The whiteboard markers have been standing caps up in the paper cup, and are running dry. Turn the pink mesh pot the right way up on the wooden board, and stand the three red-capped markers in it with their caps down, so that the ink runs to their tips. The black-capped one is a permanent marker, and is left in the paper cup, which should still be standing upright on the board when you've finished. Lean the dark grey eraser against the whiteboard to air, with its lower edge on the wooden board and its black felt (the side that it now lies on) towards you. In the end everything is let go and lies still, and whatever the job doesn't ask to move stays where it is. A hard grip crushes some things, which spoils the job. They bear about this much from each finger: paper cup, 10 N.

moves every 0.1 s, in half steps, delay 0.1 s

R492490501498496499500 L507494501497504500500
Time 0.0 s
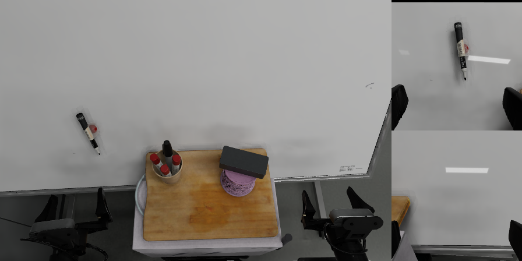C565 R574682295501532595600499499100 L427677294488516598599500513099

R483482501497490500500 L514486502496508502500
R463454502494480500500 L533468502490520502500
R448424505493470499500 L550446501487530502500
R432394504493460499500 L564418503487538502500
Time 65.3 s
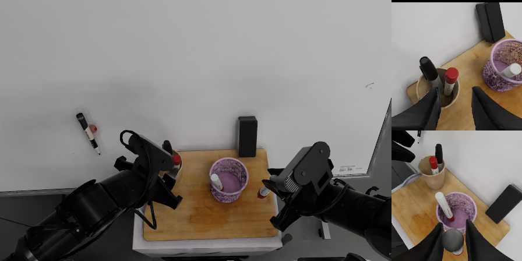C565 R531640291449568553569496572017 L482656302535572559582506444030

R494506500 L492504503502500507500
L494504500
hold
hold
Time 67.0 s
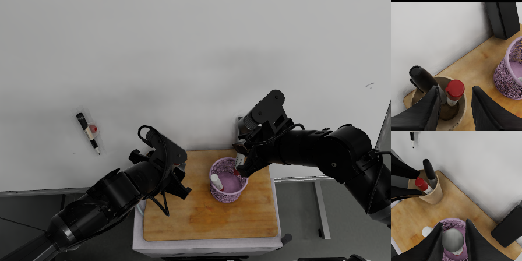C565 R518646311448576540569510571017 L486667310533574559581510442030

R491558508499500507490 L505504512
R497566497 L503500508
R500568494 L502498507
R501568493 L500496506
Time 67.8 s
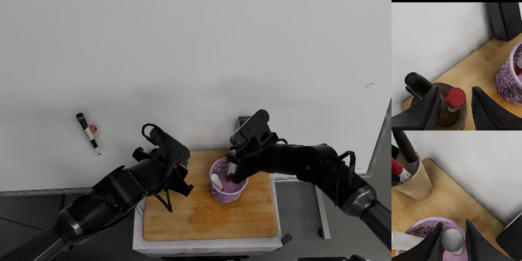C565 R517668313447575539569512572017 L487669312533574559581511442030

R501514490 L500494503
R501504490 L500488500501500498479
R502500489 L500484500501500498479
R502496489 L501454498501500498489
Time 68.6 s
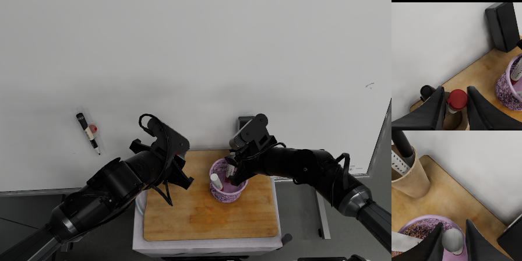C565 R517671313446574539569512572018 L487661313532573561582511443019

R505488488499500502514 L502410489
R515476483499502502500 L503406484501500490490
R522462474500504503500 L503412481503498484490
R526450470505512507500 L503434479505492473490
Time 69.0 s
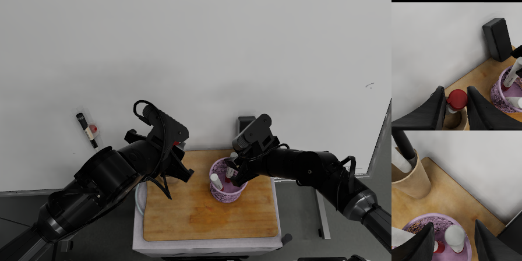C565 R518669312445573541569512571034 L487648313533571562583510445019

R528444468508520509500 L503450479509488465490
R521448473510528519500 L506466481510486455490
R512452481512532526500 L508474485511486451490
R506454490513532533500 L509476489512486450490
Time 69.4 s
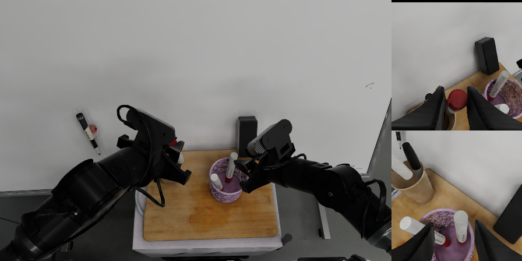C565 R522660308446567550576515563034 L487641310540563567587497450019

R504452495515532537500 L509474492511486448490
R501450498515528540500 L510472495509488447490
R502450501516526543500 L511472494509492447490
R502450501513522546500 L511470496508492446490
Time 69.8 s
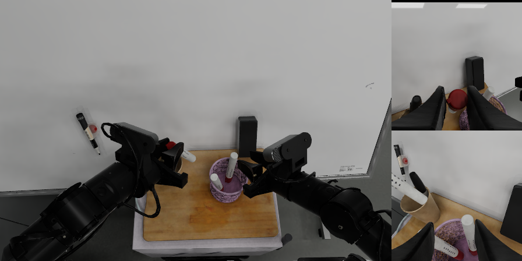C565 R523654305444554563582528550034 L487640309548548573588477458019

R500448503512520547500 L510470501506492444490
R497448503512516547500 L509468502505494443490
R497448503512514550500 L509468502505496443490
R497450503508512552511 L510466504502498443490
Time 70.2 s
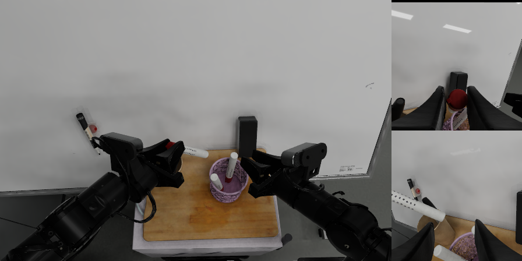C565 R524649304440538571578547541034 L487639309555533577581455462019

R497450503506510553511 L512466505501498442490
R499450504503506554506 L509464508496500441490
R499450504503504554500 L508462509495502439490
R496452502505498552500 L506462511493504438490
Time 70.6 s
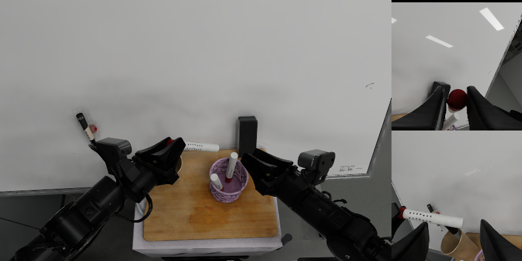C565 R524645304438523575565569533044 L487637310559518579567434465019

R496452499505496552500 L511464509493508441490
R493454496502492552500 L512470513491510444490
R491454495500490551500 L510474516488510444490
R490458496499486550500 L508474521485512444490
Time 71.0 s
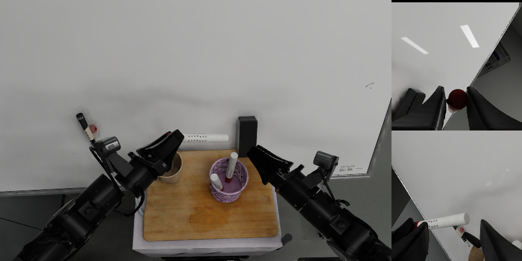C565 R525641305436508577544586527044 L488634312563504577545417468019

R490464496497484546500 L507474519485514447490
R487470494498486533500 L505476515489512461490
R484478494497484527500 L504478514489512464490
R486482495496484526500 L502478515489510464490
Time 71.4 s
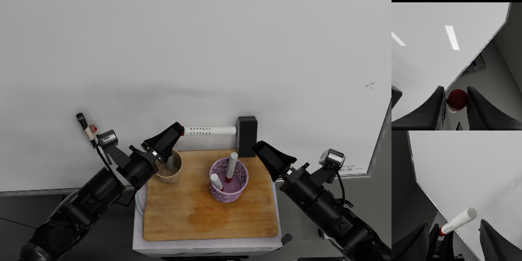C565 R526636306434496575521595524044 L489633314567495574524407473019

R487484497496484526500 L501480517489510464490
R486486495496484523500 L500480516488508465490
R486486495494484522500 L497480516489508467490
R487490494498486514500 L497480513493506475490
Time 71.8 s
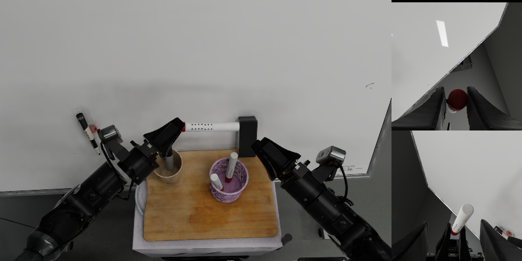C565 R526634306432490573507598519044 L489632316570491571510403478019

R487492494502490507500 L495482509496502483490
R487494494504492501500 L496482507498500487490
R487496494504492501500 L496482507499500489490
R487494494504492501500 L496482507499498489490
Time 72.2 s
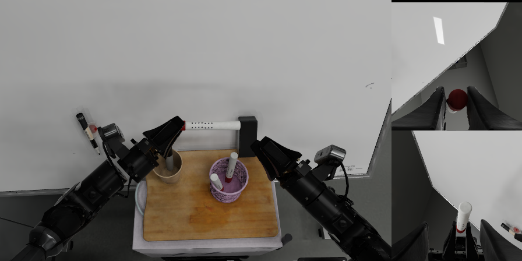C565 R526633306431488572502598518044 L489632317571489570505402480019

R487494494504492501500 L495480506499498489490
R490496496503494500500 L495482506499498489490
R494496498 L495484506501498490490
R497496500 L496488505501500493490
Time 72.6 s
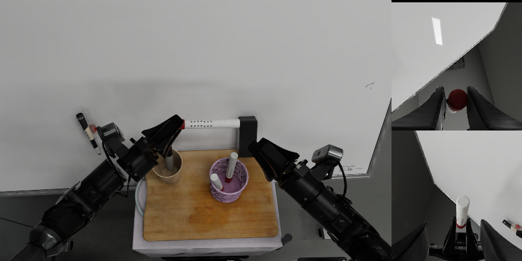C565 R524633305429488569501598519044 L489631317570488570502402480019

R499496502 L499492502
R499494502
R500494500
R500496500
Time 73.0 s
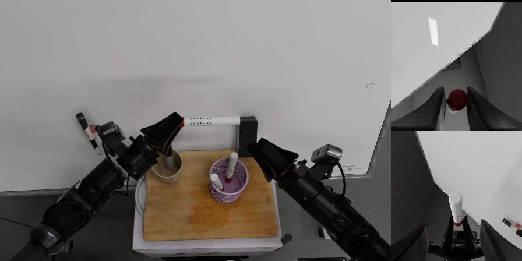C565 R524633305429488569501598519044 L489630317570486570500402480019

hold
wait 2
R492498509
R484494518
R470490535
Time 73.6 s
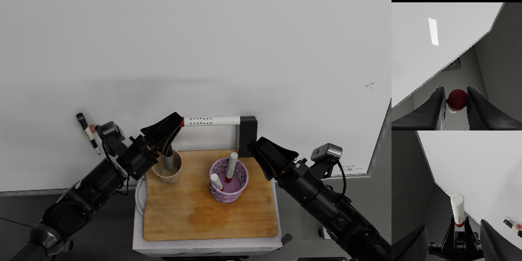C565 R523633306429487569501598519044 L489630317570486570500402480019

R458486548503502500500
R455486551
R456486547
R465482533
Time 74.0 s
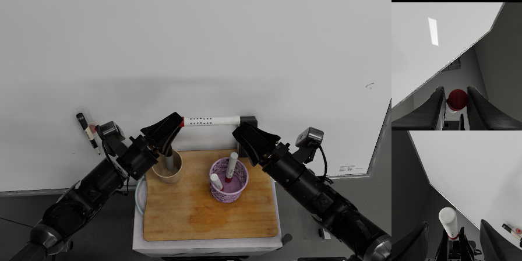C565 R516633314429490569503599517044 L489630317570486570500402480019

R475480523506500500500
R485482511507498501500
R493482502507498501500
R498486496
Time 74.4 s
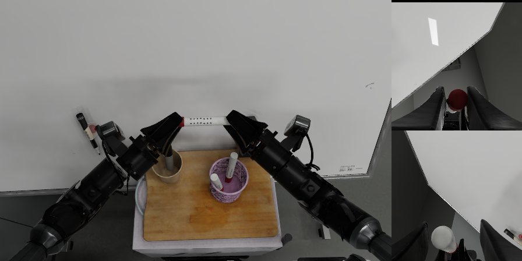C565 R512632319429491569503599517044 L489630318570486570500402480019

R501484493507500501500
R501484493507500501500
R499486492507498501500
R501486493504498501465
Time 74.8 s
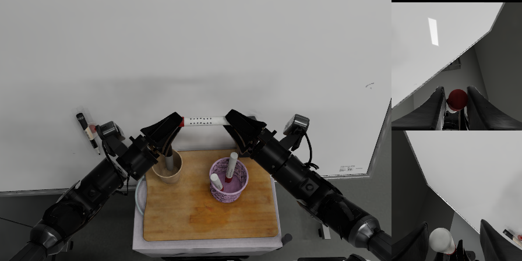C565 R512632319429491570504598517044 L489630318570486570500402480019

R501488493503498503465
R501490493503500503478
R500502497500500500493
R500502497500500500493
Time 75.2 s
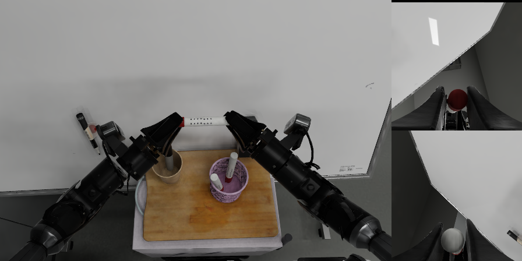C565 R512630319429488569502598519017 L489630318570486570500402480019

R501502498500500500493
R501502498 L494502495500498500490
R503502497500502497490 L488504489
R508504491504504490490 L480512480502494510523
R513506488506508484490 L471520475504490517523
R524512484509514471490 L472534478507484528516
R531516480510516464490 L479546482508480536500
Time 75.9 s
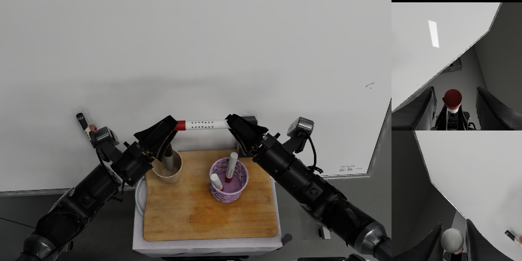C565 R513630316429489570508597523017 L486630314569486571503403478040

R535520475511516457490 L483552485510480546500
R534524474511516454490 L485554490510480549500
R531526474511512451490 L485550490509482550500
R530528475510510450490 L486550488509484550500
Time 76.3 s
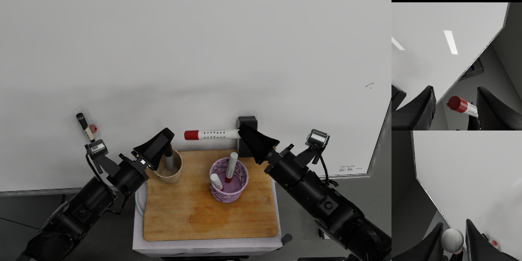C565 R519631311433497574530590531017 L483635311564495577527408471041

R527528476509508447490 L486548485508486552500
R525530474511506445490 L486548482509490553500
R520528475509502444490 L487546481508494555500
R518522476507500447490 L489542479506496556500
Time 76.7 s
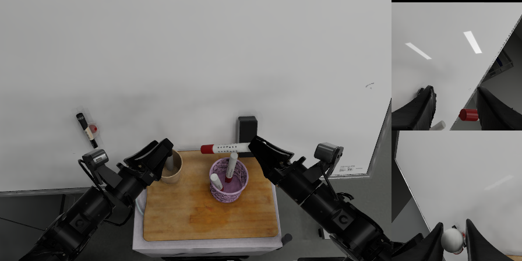C565 R524634306437510577555576535017 L480640309558506581552420469041

R516518479507496447490 L487534478508500558500
R514518481508494446490 L489528477508502558500
R513520482506492444490 L487524475509506556500
R512520484504488445490 L487522475509508559500
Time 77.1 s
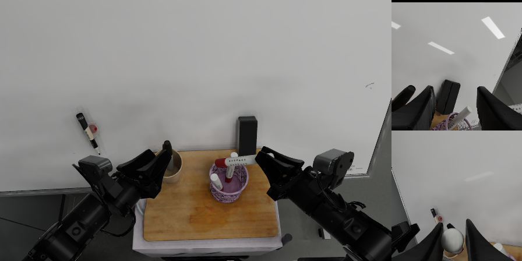C565 R528636301439523576572557541017 L478644305555518581570437466041

R509520484499486446490 L486518474511512560500
R505520483498484448490 L483516474510514562500
R505520486497482449490 L483514471508518560500
R505520486497482449490 L485512468505522558500
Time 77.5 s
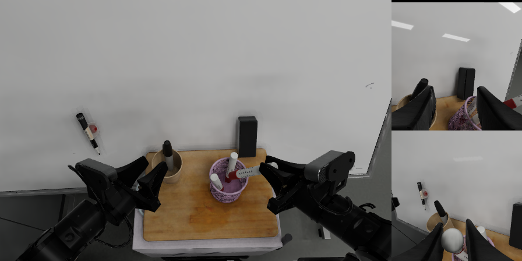C565 R529638297441537571580534549017 L476644300553529579582460459041

R502520486494480452490 L487508467505526558500
R499524489491478452490 L488504465504528556500
R497526492490478454490 L488504468505526552500
R495526493487480460490 L487504473503524545500
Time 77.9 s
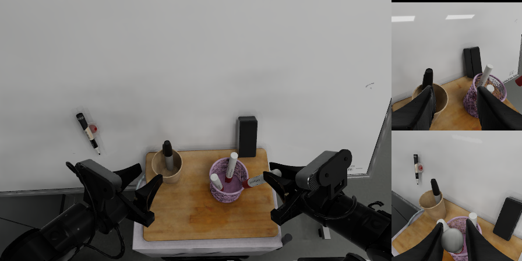C565 R531638293442550565579514560017 L475643294555542573583483447041

R495524496487484467490 L489506479502520537500
R497522500489490477490 L491508486503516530500
R497520500489492479490 L492510491502512525500
R497520500489492479490 L492510491502512525500
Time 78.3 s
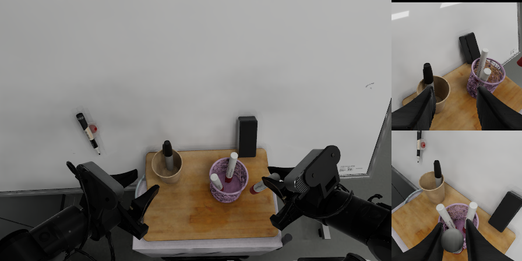C565 R530639291445559558574503567017 L474641290556548568579495438041

R496520499487492478490 L492508491500512527500
R496520499487492481490 L494508492500512524500
R497520500488494484490 L494510495500510521500
R497520500489494485490 L494514498500508518500
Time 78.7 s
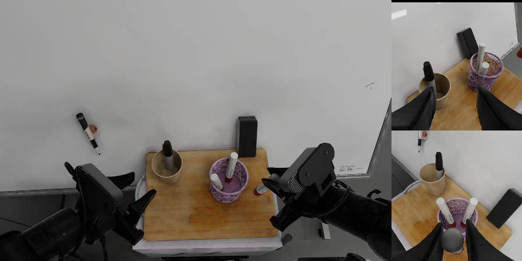C565 R530639291447564555571498571017 L473639288556551565575501434041

R497520500488498489490 L494516500500506516500
R499520502488500492490 L495516503499504513500
R497518503487502494490 L496516505499502513500
R497518503490502494490 L496516505498500511500
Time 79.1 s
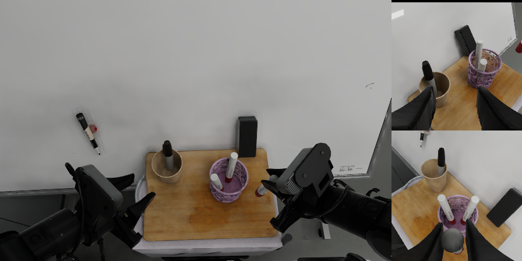C565 R530639291447566553568496573017 L473639287557552564573504432041

R500514503491502495490 L495516506498500511500
R502508501494502498490 L496514507499500510500
R502504501 L498512506499500507500
L499508504
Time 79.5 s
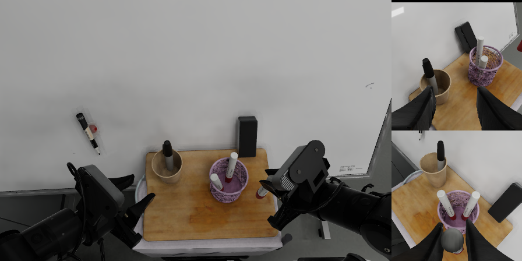C565 R530641291449570551569497573017 L472640287556554563573505432041

L499504504
hold
hold
hold
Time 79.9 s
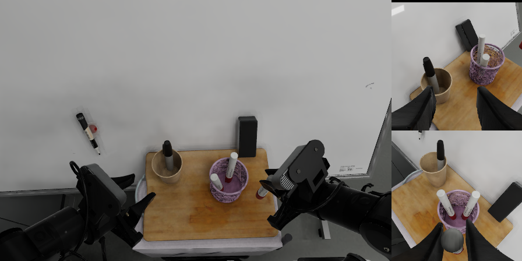C565 R530641291449570550569497573017 L472641287555555563573506432041

hold
R491496508505500504490
R480494517508500507490
R461500535514500515490
R448506547518500519490
R452536543517498517490
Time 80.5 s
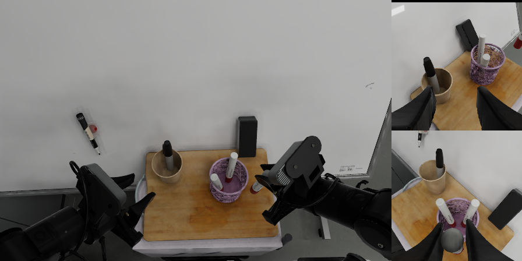C565 R527641294447566553570498572017 L472641287555555563573506432041

R461560532515498513490
R474558520511498509490
R485560511510498506490
R490564505509496505490
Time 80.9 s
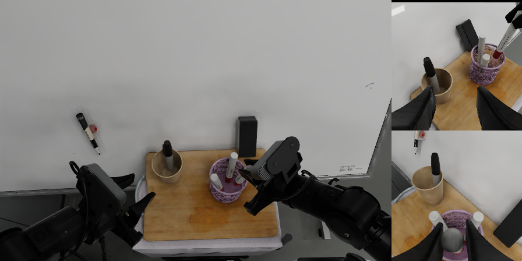C565 R521651300444561556570500571017 L472641287555555563573506432041

R494564500509496502490
R497566500507498501490
R499562502507498501490
R499552502507498501490
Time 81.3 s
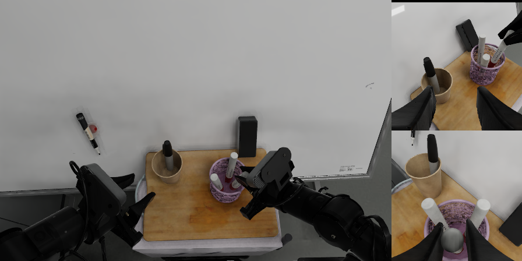C565 R521663300443560556570500572017 L472641287555555563573506432041

R499540502507500501490
R499522502507500501490
R499512502507500501490
R500504500506498500490
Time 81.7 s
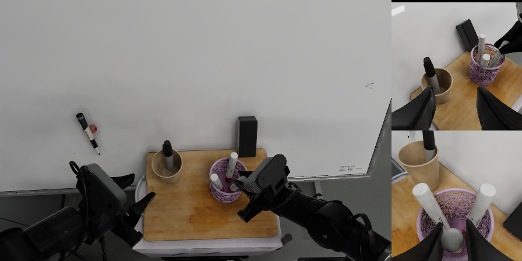C565 R520670300443560556570500571017 L472641287555555563573506432041

R501500498506498500490
R500500497506498500490
R501500498506498500490
R505496494506498500519
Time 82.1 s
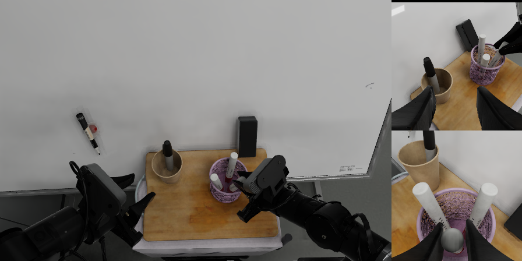C565 R520670300443559557570500571017 L472641287555555563573506432041

R508490491504498501518
R517468480503496500513
R525452469498494499500
R533428462491494492500
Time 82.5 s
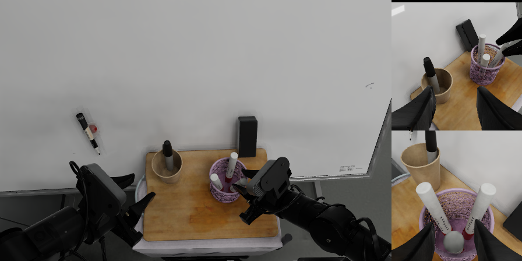C565 R522668298442558557569499572033 L472641287555555563573506432041

R537408461489496488500
R536406468486500482500
R537414474486504480500
R530440484486504482500
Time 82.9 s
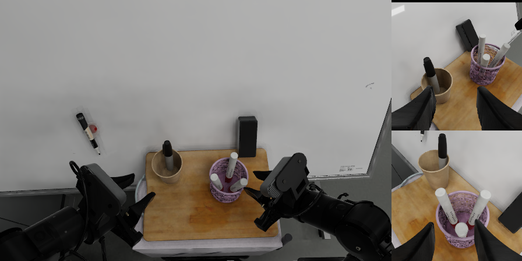C565 R526653293443564552567499574033 L472641287555555563573506432041

R522464487491504486500
R512486492494502492500
R508496497497502495500
R506500500
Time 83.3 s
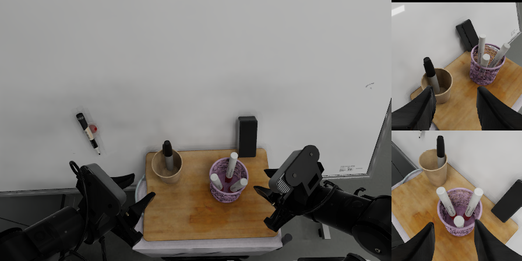C565 R529646291448569551569499573033 L472641287555555563573506432041

R504500498
R503500500
hold
hold
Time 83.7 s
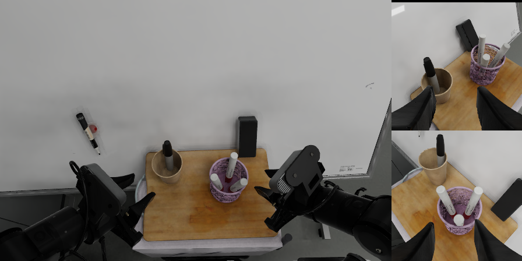C565 R530646291448569550569499573033 L472641287555555563573506432041

hold
hold
hold
hold
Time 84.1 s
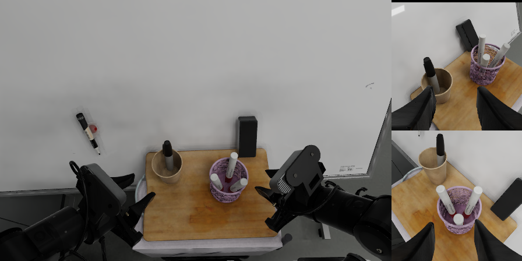C565 R530646291449570550569498573033 L472641287555555563573506432041

hold
hold
hold
hold
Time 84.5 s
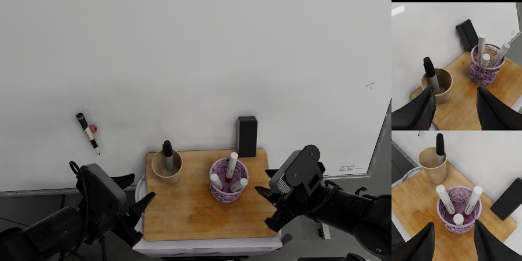C565 R530646291449570550569498573033 L472641287555555563573506432041

hold
hold
hold
hold
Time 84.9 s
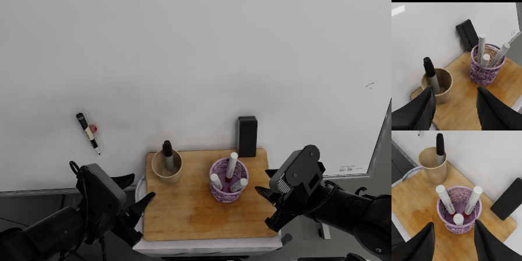C565 R530646291449570550569498573033 L472641287555555563573506432041

hold
hold
hold
hold
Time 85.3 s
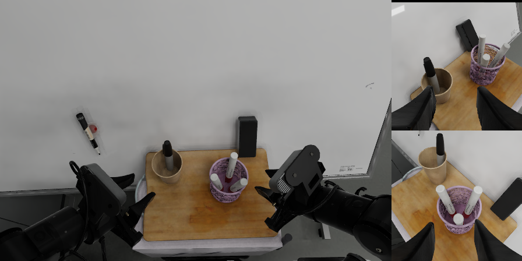C565 R530646291449570550569498573033 L472641287555555563573506432041

done
